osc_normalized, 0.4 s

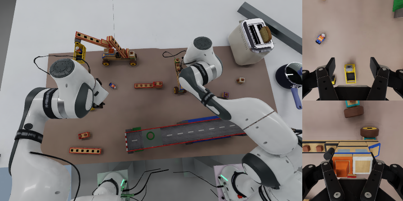R 649 -77 126, 0 0 -100, -100 -6 0, 64. L 517 379 226, 0 0 -100, -100 -7 0, 68. Camera 324 140 934, 23 -2 -97, -5 -100 1

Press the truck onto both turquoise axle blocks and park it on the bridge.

[-0.002, 0.001, 0.013, 0.000, 0.000, 0.000, 0.45, 0.000, 0.000, 0.000, 0.000, 0.000, 0.000, -0.56]
